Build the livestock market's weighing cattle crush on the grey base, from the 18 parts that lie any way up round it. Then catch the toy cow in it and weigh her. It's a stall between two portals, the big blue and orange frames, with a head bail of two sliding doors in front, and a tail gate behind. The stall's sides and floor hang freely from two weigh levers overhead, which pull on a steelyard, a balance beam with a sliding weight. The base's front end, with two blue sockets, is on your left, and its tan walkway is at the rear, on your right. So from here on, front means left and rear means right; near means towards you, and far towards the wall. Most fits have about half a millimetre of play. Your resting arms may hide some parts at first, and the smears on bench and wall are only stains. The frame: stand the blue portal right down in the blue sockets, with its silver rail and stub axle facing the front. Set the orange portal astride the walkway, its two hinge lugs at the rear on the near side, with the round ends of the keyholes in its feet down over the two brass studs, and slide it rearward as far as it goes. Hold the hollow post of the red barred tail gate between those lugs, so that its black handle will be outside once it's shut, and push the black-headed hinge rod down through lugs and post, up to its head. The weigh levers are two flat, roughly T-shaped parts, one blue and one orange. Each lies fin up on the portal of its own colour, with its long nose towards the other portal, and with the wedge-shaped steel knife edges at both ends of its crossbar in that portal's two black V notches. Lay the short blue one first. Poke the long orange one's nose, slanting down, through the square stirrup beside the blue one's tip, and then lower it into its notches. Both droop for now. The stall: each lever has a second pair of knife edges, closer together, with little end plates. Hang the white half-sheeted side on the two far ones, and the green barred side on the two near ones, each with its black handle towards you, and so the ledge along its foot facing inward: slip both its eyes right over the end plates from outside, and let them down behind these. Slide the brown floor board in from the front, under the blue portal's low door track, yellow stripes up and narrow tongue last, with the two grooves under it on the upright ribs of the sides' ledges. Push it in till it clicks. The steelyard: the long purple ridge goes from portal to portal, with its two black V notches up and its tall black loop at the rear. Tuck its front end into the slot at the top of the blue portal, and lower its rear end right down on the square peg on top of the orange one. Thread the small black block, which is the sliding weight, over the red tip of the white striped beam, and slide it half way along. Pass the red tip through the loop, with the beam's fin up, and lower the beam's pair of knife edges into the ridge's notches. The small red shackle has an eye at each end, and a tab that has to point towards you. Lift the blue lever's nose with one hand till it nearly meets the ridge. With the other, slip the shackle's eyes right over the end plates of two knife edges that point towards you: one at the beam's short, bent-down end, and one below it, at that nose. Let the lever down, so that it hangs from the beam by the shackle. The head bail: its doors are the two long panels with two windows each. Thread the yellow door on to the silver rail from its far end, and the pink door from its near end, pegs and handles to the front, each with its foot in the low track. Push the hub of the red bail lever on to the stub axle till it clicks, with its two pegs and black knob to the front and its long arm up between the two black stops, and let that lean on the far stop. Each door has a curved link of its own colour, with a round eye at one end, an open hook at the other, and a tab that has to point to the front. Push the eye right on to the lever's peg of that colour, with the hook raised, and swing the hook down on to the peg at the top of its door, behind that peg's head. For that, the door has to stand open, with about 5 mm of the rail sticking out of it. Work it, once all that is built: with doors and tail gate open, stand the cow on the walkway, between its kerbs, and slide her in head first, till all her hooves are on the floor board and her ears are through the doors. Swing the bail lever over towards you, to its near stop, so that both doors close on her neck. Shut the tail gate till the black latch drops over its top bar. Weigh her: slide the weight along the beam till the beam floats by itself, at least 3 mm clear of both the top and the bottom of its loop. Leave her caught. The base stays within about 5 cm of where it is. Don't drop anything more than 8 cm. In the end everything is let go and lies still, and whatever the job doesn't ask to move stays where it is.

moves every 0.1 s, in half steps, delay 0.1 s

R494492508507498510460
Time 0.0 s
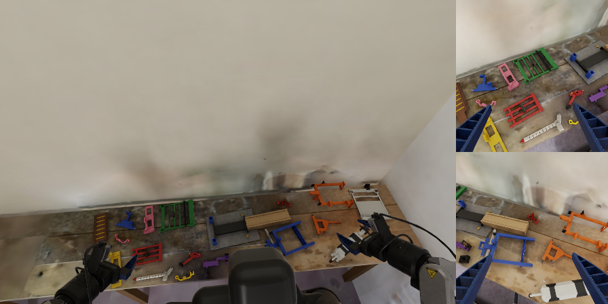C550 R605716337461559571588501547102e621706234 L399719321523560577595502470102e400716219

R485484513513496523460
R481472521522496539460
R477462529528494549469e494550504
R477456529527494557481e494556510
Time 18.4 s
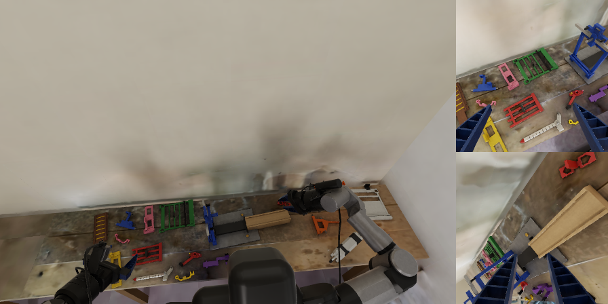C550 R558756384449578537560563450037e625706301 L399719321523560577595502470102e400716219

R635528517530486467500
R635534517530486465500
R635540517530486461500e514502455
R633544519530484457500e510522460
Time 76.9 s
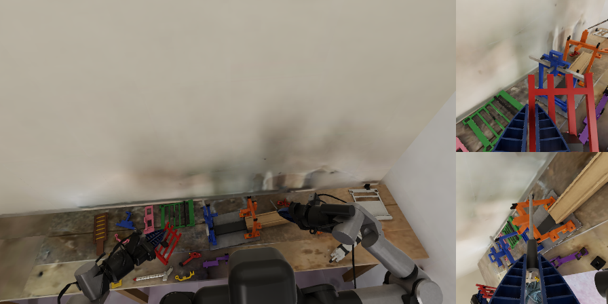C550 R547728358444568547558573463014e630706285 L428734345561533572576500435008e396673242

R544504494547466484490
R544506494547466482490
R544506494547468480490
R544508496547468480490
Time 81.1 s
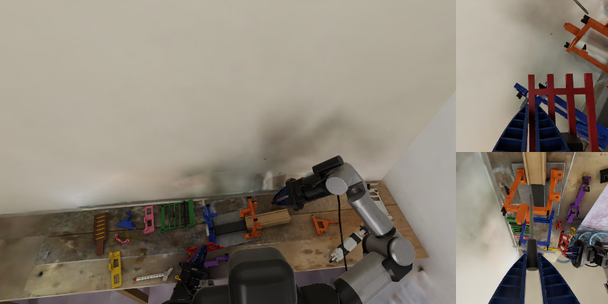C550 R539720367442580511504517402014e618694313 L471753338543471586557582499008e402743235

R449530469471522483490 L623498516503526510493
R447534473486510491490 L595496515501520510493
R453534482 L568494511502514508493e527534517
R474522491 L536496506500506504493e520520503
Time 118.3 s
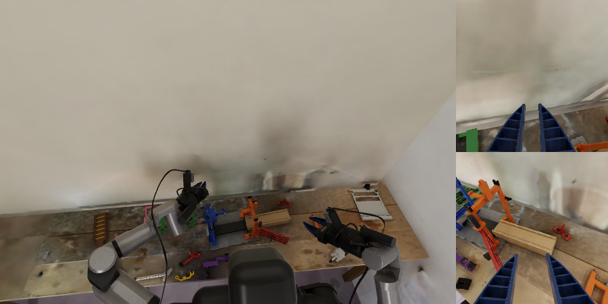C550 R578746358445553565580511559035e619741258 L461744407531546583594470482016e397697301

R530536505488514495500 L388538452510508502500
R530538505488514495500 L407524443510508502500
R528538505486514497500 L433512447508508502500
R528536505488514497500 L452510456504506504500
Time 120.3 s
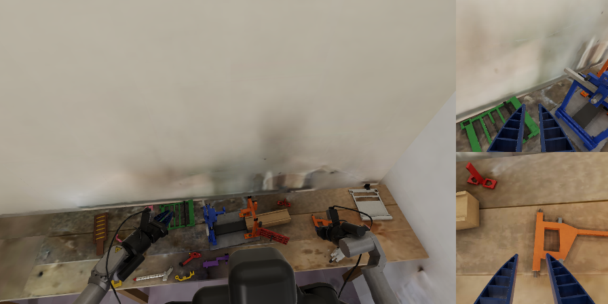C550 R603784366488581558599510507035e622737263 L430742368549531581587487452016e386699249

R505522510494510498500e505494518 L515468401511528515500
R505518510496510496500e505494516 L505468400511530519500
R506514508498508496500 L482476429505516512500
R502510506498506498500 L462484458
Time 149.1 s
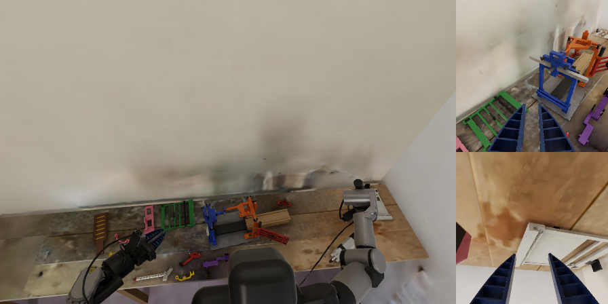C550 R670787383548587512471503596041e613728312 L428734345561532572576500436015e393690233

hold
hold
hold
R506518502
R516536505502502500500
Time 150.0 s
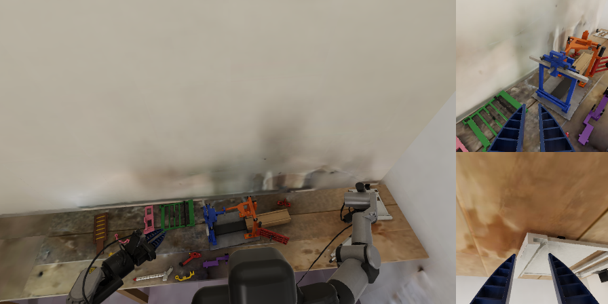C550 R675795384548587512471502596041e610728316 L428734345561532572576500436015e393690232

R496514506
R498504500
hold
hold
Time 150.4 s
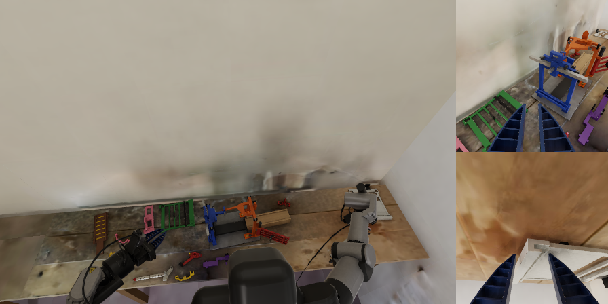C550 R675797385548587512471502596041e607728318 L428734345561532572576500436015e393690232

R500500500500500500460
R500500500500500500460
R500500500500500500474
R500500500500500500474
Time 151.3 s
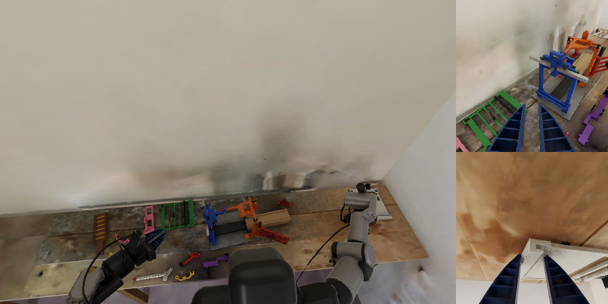C550 R675797385548587512472502596027e607728318 L428734345561532572576500436015e393690232

R493498518500484500490
R484498537500470500490
R466498536500490500490
R453498528500510500490
R437498517500518500490
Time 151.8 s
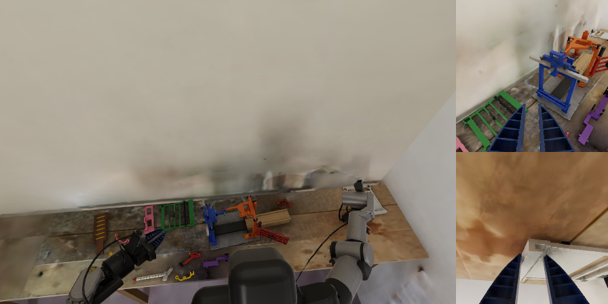C550 R670797390547587516463502593027e606729319 L428734345561532572576500436015e393690232

R436498503500526500490
R436498495500520500490
R436498489500514500490e468550492
R443500481500508498490e469564480
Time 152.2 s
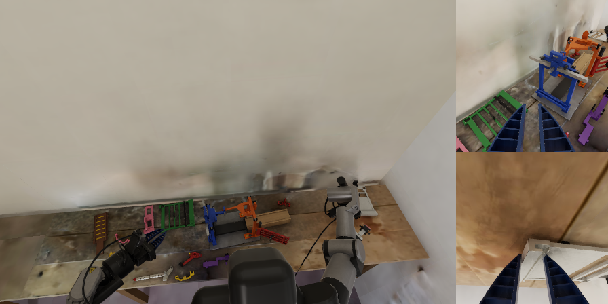C550 R658796390549587508478503598027e600732322 L428734345561532572576500436015e393690232

R433508479504506504490
R443502473
R447500469
R448500467
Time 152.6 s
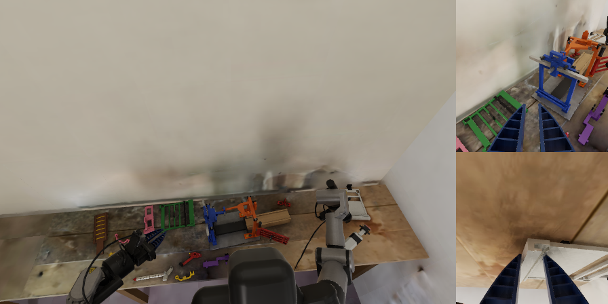C550 R645797385549587507482503598027e594744317 L428734345561532572576500436015e393690232

R448500465e461550474
R448500465e453548478
R446502465502504502490
R450500463502506502490
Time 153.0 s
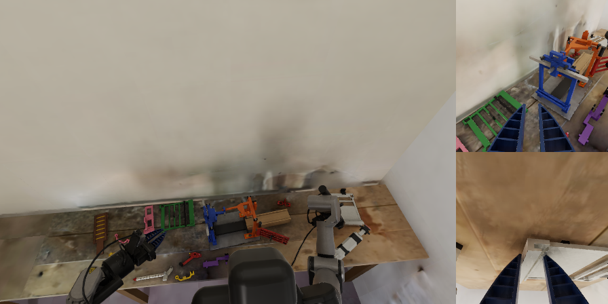C550 R634797377549587506482503598027e587754312 L428734345561532572576500436015e393690232

R452500464502506500490
R454500466502506500490e422532490
R454500468500506502490e404528497
R467502484502506504490
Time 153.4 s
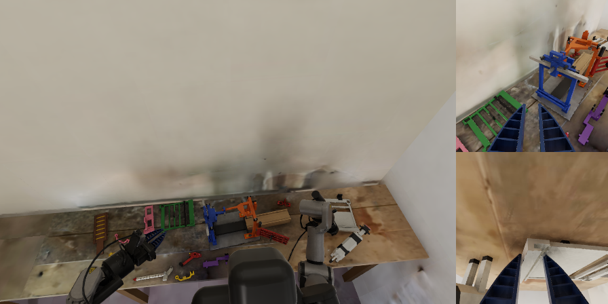C550 R625797369550586504486503599026e577760308 L428734345561532572576500436015e393690232

R488502499
hold
hold
R500500500500500500514
R500500500500500500514
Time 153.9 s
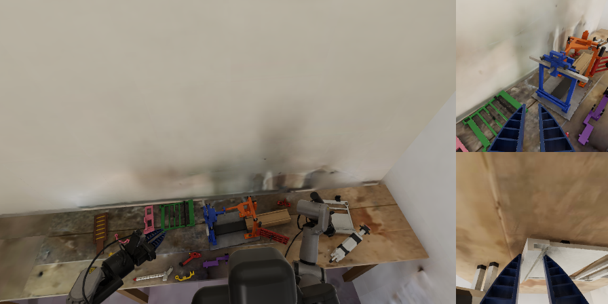C550 R623797368549587504488502599027e571761308 L428734345561532572576500436015e393690232

R500500500500500500511
hold
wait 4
R502488502
R502476502
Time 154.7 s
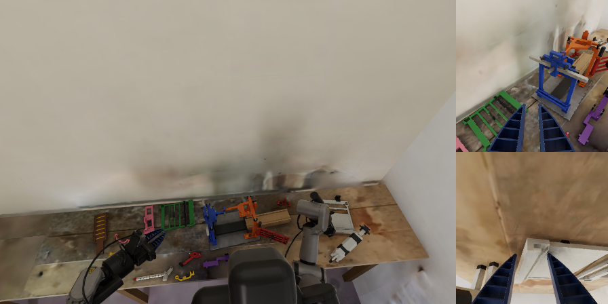C550 R623797368549587504488503599039e571761309 L428734345561532572576500436015e393690232

R509466516
R513466529
R511478519e489482525
R504492506e485494511
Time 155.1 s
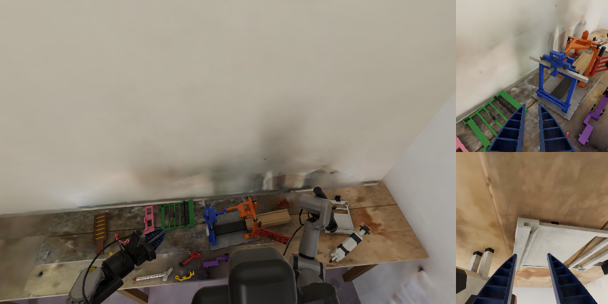C550 R625791372550587504488502599039e570758313 L428734345561532572576500436015e393690232

R496504502
hold
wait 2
R500498500496488500509
R500496502492474502509
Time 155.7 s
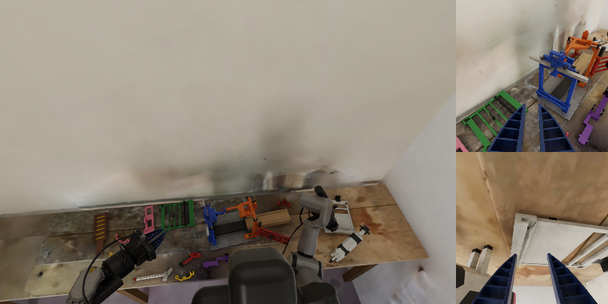C550 R625790372549587504486503599041e569757314 L428734345561532572576500436015e393690232

R506492502488464499505
R508488504484456499500
R508488504484452497500e510504493
R510486506486452497500e512504493
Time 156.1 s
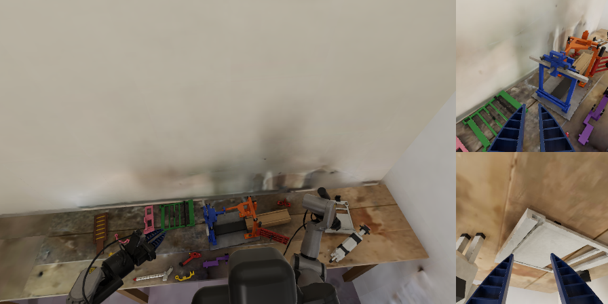C550 R625789373547588509457513589047e572758312 L428734345561532572576500436015e393690232

R508488508486452497500
R512486509486452495500
R512488509484450495500
R514490509484450493500
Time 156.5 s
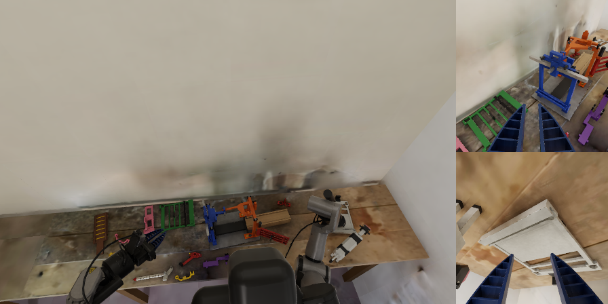C550 R626787376543589517427523564047e576759311 L428734345561532572576500436015e393690232

R513492511486450493500
R515492511486448491500
R517492513487448489500
R517492513487448489500
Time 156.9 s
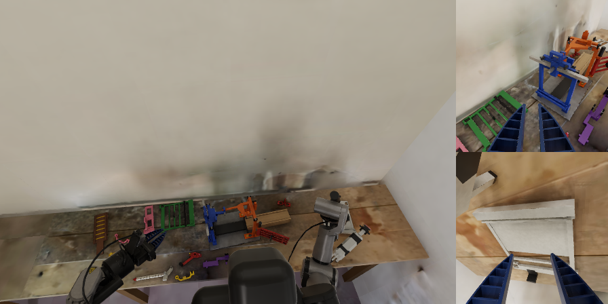C550 R628786378539589523410533528047e582758308 L428734345561532572576500436015e393690232

R515494513487446487500e527496489
R517496515487446487500e527496489
R515498517489446487500
R521496515489446485500
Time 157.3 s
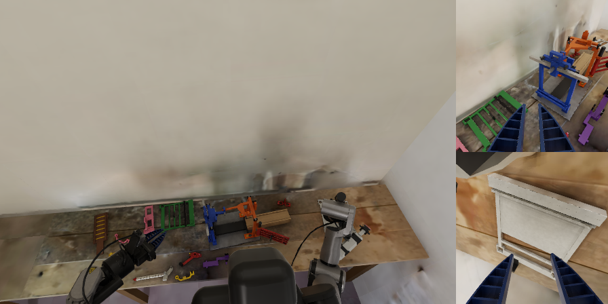C550 R630785382536588531410541485047e589757306 L428734345561532572576500436015e393690232

R519498515487444483500
R521498517489444481500
R521500517489442479500
R521500517489442479500
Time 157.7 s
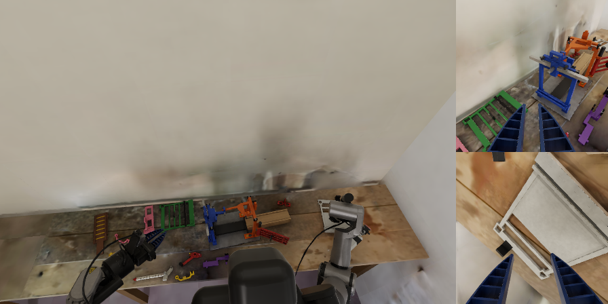C550 R633784387531587539431549446047e598754303 L428734345561532572576500436015e393690232

R519500517489442477500
R519502519491442476500e549470478
R519506519491442476500e547470478
R525508515489442473500
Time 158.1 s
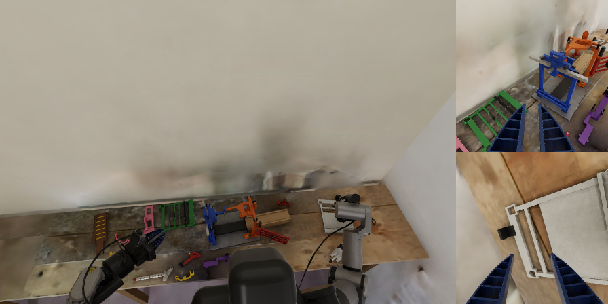C550 R636784392526585547472553420047e606749299 L428734345561532572576500436015e393690232

R521508517493444474500
R519508519495444472500
R517510517493444472500
R519510517494446470500
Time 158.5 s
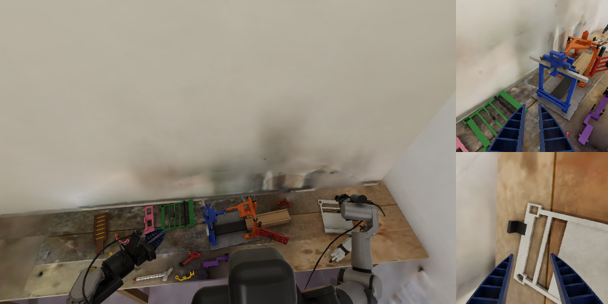C550 R639785397521582554520550416047e612744297 L428734345561532572576500436015e393690232

R517510519496446468500
R515512519498444470500
R515512517498446468500
R517512515500448466500
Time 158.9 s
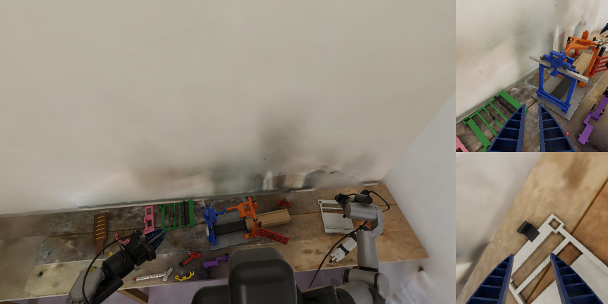C550 R641787401515578560564538434047e616740297 L428734345561532572576500436015e393690232

R511514517500446466500
R513514515500448466500
R509512514502452466500
R509510514504454466500
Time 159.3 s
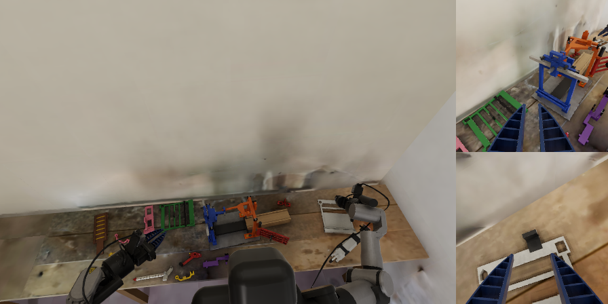C550 R643789405510575566593518467047e617737297 L428734345561532572576500436015e393690232

R505510510501464472500
R508508506501476480500
R502502504501486490500
hold
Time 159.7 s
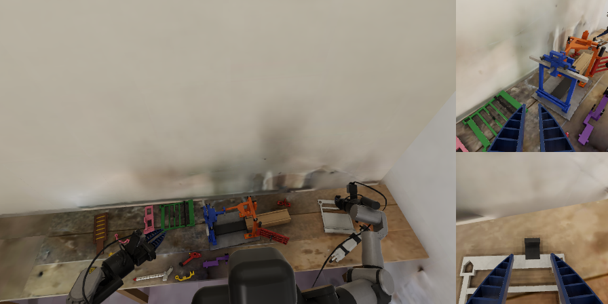C550 R644791408506572569600500490047e617736298 L428734345561532572576500436015e393690232

hold
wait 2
R501514512
R503528526502500500500
R498534532
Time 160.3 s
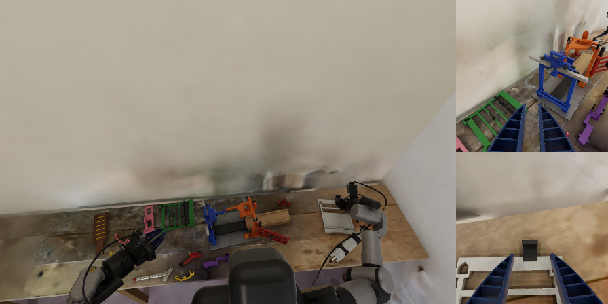C550 R645792409507572569600499491047e617736300 L428734345561532572576500436015e393690232

R498534530
R499524524
R497516518
R498508510
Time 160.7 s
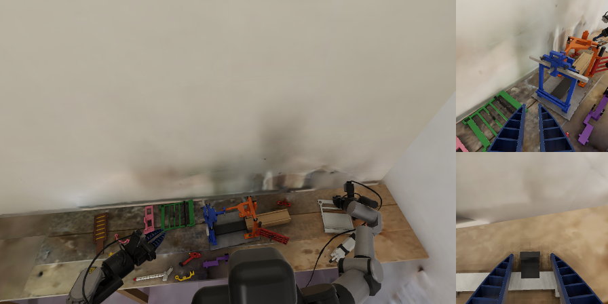C550 R646798414507571570600499491047e612736307 L428734345561532572576500436015e393690232

R496504504
hold
hold
R498500502500500500460
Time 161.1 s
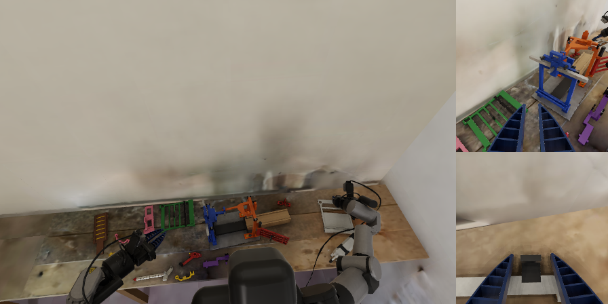C550 R645799415506571570600500491047e611736308 L428734345561532572576500436015e393690232

R498500502500500500460
R500500500500500500468
R500502500500500500477
R500500500500500500477
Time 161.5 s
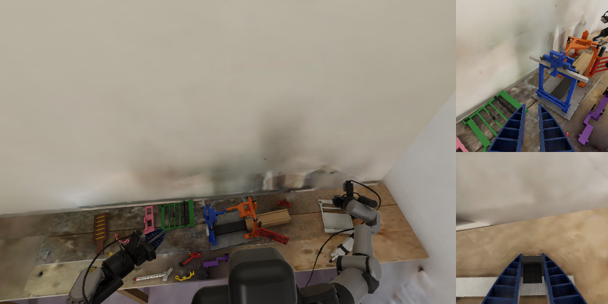C550 R645799415506571570600500491024e611736308 L428734345561532572576500436015e393690232

R500500500500500500477
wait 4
R500484500 L508498500510506504500
R500466500 L516496501518510509500
R490454505 L546492502529518511500
R475456511 L576490502539524516500
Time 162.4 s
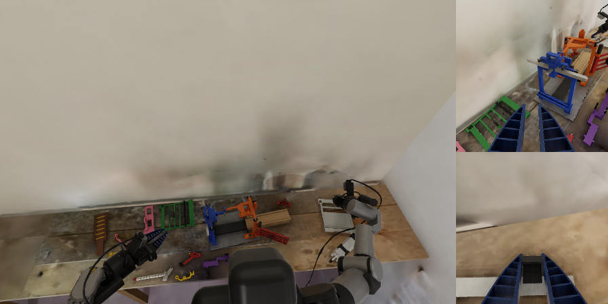C550 R644795415506572569600500491024e612735307 L431734345564528572572511432015e392693233

R461456510 L602486501539528512500
R457452510 L618484502538530510500
R448430505504494500490 L622486504534530508500
R438410499506490504490 L620486502530530507500e477546565
